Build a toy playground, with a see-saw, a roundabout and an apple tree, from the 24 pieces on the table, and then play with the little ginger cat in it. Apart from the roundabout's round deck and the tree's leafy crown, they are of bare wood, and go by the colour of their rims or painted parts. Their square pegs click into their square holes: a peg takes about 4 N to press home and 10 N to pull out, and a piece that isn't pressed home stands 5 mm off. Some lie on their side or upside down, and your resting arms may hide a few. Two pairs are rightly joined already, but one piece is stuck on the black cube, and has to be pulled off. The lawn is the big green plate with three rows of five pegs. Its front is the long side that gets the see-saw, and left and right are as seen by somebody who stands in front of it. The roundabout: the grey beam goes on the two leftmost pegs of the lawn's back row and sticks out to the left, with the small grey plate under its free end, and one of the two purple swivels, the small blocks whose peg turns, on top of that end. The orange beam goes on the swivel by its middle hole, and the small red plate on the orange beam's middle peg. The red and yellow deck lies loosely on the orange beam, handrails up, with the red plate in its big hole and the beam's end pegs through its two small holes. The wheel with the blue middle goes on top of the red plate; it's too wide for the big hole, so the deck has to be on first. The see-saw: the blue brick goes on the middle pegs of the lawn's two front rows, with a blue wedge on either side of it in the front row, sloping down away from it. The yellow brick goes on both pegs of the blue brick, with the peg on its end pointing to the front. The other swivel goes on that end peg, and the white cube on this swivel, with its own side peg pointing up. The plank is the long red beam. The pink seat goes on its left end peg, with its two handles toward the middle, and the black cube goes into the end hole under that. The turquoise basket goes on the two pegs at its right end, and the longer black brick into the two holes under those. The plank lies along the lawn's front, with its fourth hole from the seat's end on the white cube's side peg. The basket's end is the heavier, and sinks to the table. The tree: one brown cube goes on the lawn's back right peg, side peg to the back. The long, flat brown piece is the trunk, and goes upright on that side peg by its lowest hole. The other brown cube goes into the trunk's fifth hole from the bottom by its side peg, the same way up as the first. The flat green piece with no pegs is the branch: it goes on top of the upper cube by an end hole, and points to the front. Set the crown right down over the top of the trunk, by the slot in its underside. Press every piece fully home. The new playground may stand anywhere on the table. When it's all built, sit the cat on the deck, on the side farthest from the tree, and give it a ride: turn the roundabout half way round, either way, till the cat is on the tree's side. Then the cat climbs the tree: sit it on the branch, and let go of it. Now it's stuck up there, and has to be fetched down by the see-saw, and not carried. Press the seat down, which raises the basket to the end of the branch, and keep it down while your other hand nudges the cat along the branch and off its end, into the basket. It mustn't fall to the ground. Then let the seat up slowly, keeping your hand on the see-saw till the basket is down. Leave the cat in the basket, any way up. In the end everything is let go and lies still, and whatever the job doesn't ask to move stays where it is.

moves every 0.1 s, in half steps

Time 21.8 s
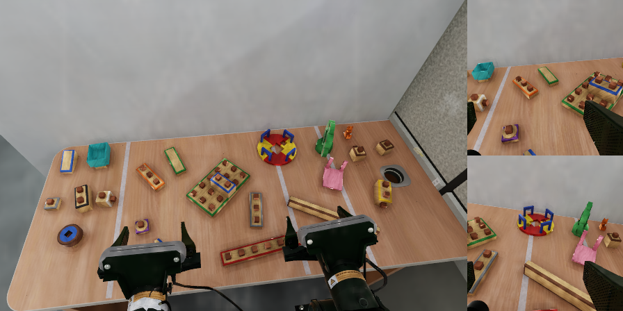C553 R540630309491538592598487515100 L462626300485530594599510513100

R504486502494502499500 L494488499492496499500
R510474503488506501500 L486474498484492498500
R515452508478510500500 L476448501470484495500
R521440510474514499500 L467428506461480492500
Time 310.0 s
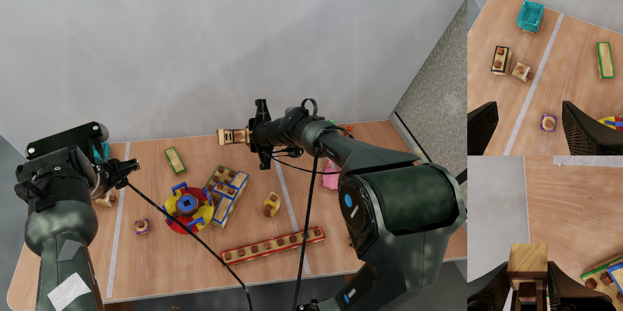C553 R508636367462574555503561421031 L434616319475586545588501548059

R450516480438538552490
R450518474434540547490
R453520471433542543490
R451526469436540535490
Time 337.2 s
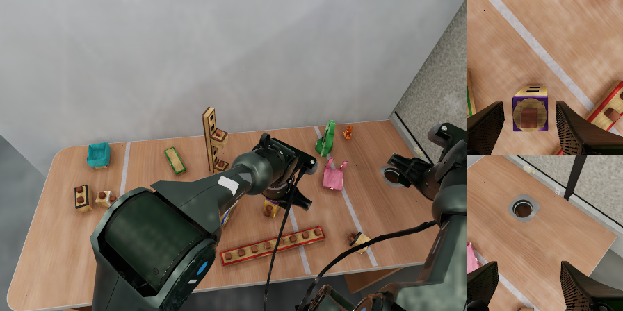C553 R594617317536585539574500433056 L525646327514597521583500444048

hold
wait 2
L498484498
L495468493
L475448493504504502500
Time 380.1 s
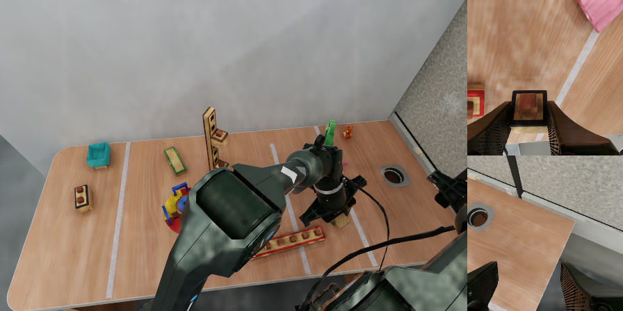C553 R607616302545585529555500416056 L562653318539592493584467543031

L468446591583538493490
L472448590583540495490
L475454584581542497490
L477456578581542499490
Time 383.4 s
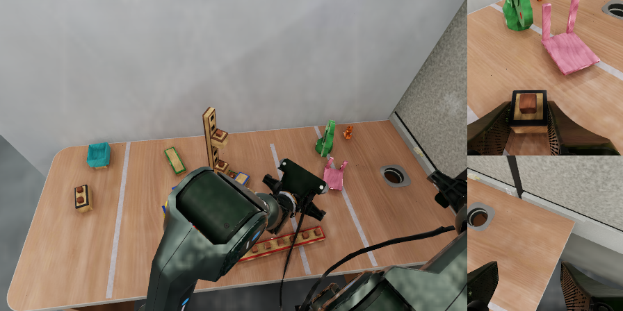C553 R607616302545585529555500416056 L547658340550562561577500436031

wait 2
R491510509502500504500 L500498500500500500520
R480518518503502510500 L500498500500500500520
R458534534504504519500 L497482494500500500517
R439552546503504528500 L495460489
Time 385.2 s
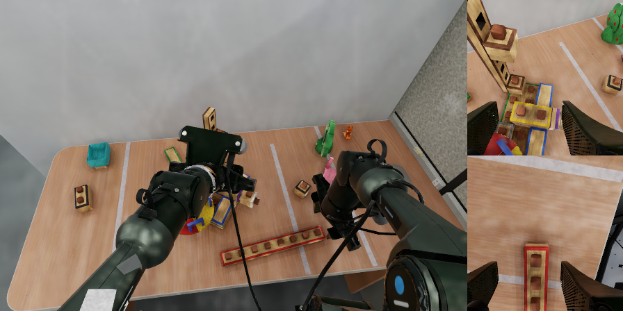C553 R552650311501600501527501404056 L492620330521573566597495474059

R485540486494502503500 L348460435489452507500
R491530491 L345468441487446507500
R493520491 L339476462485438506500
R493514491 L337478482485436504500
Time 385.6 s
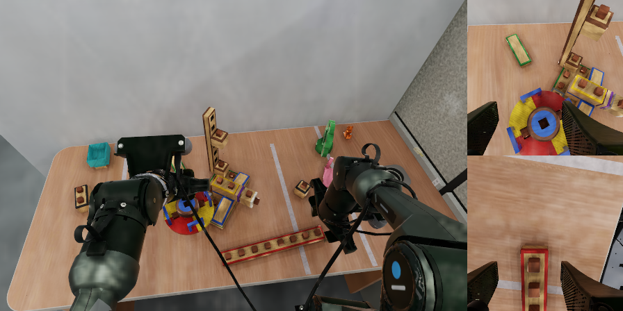C553 R551653311501600501527501404056 L466617321498580560600496508059

R493510491 L346482495487440505500
R493510489 L357490499490446503500
R493510489 L384496497490458503500
R493508489 L402498493492466503500
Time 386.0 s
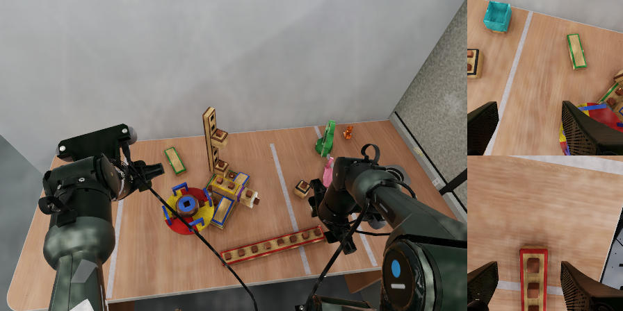C553 R551654310501600500527500404056 L444617320482585550593498538059

R493506491 L426492494496474504500
R494504495 L442492494498480504500
R498502498 L460492496500488504500
L472490499502492504500
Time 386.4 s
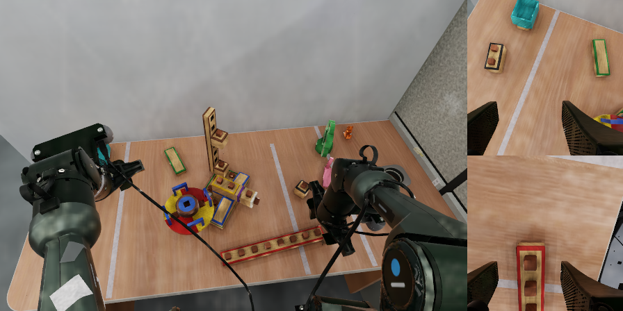C553 R550654310500600499527499404056 L435617319477586545588499548059

L484490502
L490488503
L494488503
L494488503
L494488503
L494488503
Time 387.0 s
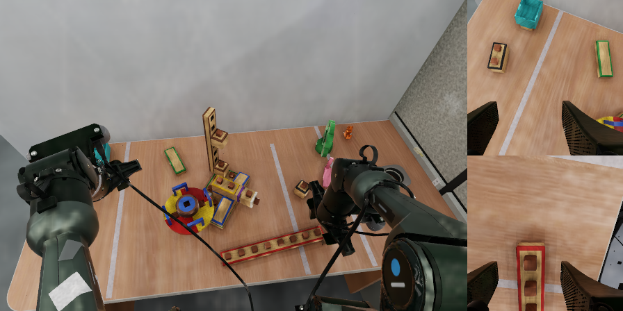C553 R550654310500600499527499404056 L434617318476586544587499549059

L494490503
L496492504
L498494504
L498494504
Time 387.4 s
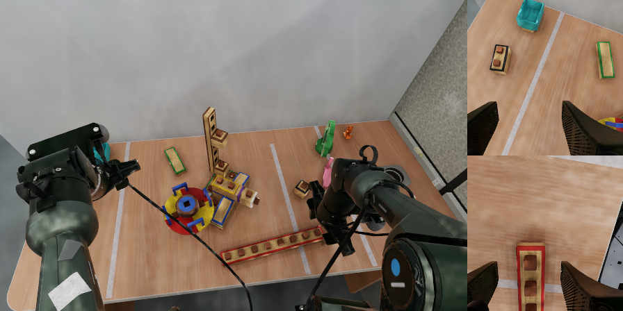C553 R550654310500600499527499404056 L434617319475586545587500549059

L500494502
L500496502
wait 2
R498510500
R496520500
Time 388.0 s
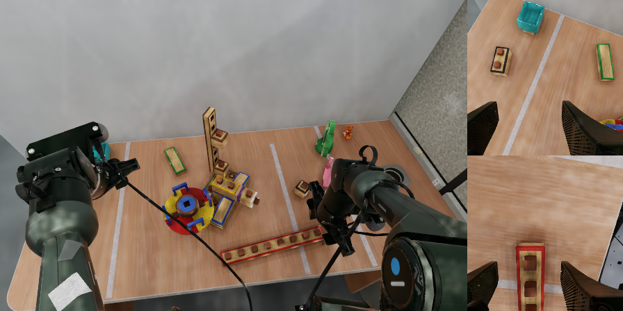C553 R550655310500600499527499404056 L433616319475585545587500549059

R496532500
R498538502
R500536504
R500532504
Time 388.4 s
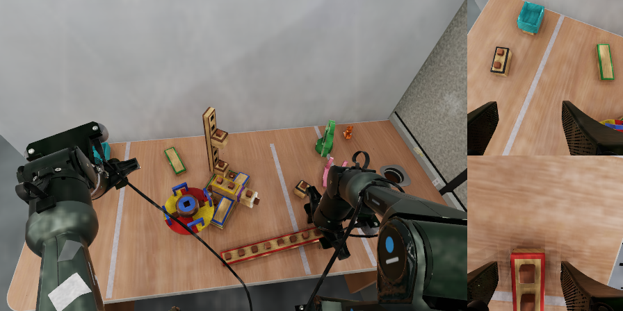C553 R550661309500600499527499404056 L433616319475585545587500549059

R500522502
R500514502
R500508502502502498460
R500504500500502498460
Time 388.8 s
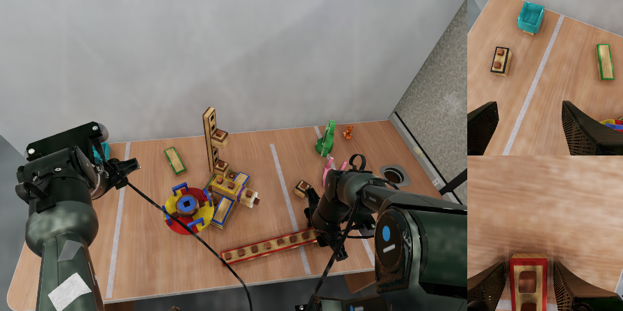C553 R550663310500600499526499403037 L433616319475585545587500549059

R500502500500502500460
R502502500500500500470
R502502500500500500470
R500502500500500500470
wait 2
R500484500
R500468500
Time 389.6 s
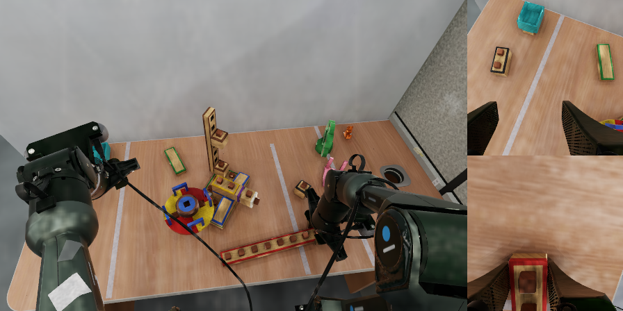C553 R550663310500600499526499403031 L433616319475585545587500549059

R500434500
R500404502
R504382537512496499490
R507372569523490496490
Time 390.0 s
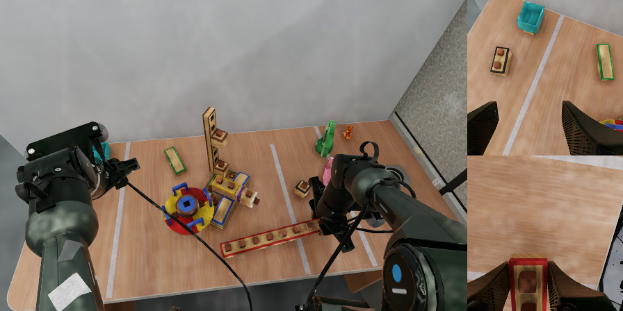C553 R550650313500600502526502404031 L433616319475585545587500549059

R511368602535486496490
R511368616541482494490
R512364614543480493490
R510358610545482491490
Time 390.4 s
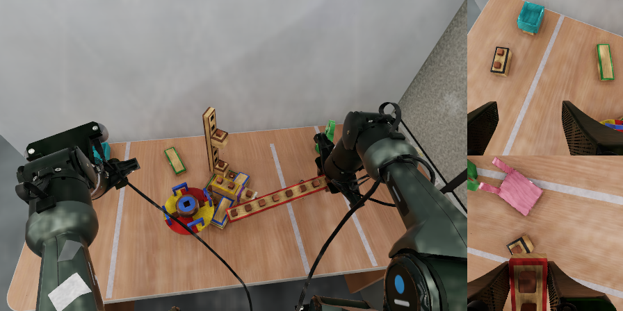C553 R552630332502597524535522409031 L433616319475585545587500549059

R509352598543482489490
R508346591543482489490
R509340579544480487490
R508336571544478483490
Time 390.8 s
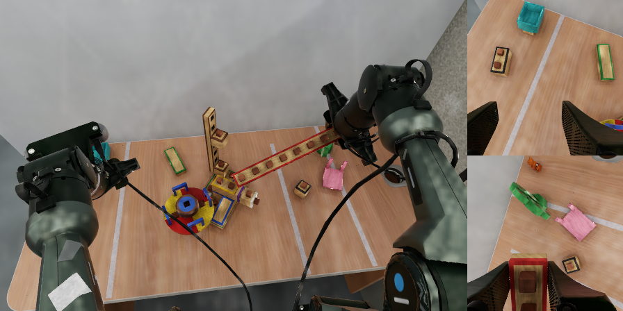C553 R554606348505588548545541420031 L433616319475585545587500549059

R507354561535462472490
R506374555528448461490
R506434537509434453490
R506484523493426449490
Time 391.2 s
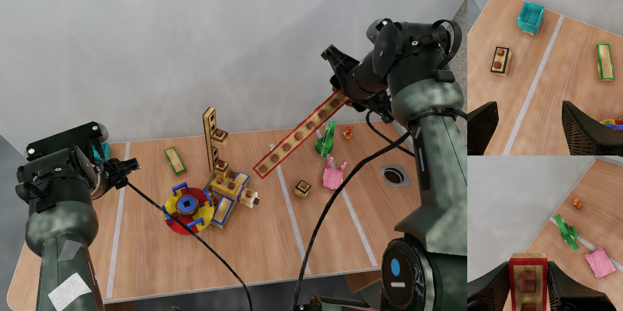C553 R555591357505580560573538443031 L433616319475585545587500549059

R503536508479424449490
R504562498471424453490
R503580490467424456490
R502594482462422458490
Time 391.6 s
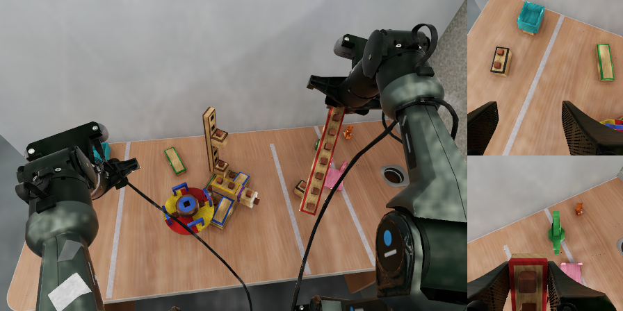C553 R555603358504588548597509477031 L433616319475585545587500549059

R501600472462420464490
R502600464461418468490
R503596458461416472490
R503592454462416476490
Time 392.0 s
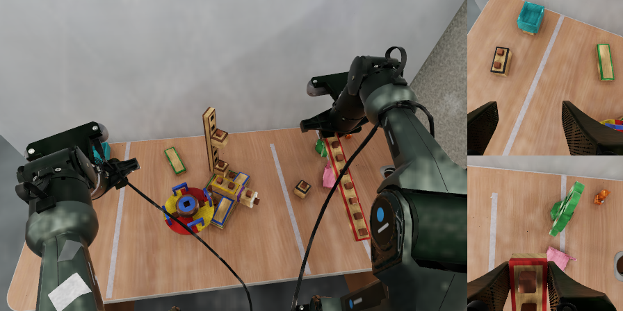C553 R555621353501596528597492522031 L433616319475585545587500549059

R502588448462414482490
R500586442461414486490
R494586443465420490490
R486586446468428495490
